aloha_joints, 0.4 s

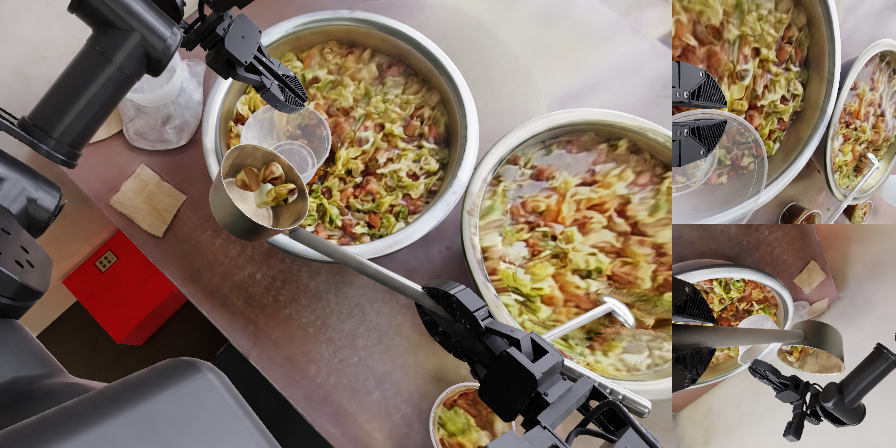R joints -87 -74 116 -128 -2 -19 10, 305 -25 380, 11 91 -40, 58 27 77, 20. L joints -8 42 8 -93 -1 34 -87, 434 338 263, 21 -72 -66, -85 -47 24, 9. Camera 171 10 962, 21 19 -96, 67 -74 0
[-0.145, 0.727, 0.134, -1.615, -0.009, 0.601, -1.523, 0.09, -1.521, -1.287, 2.019, -2.228, -0.027, -0.338, 0.175, 0.19]

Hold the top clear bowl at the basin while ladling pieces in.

[-0.460, 0.702, -0.306, -1.446, 0.009, 0.500, -1.637, 0.00, -1.521, -1.287, 2.019, -2.228, -0.027, -0.338, 0.175, 0.00]
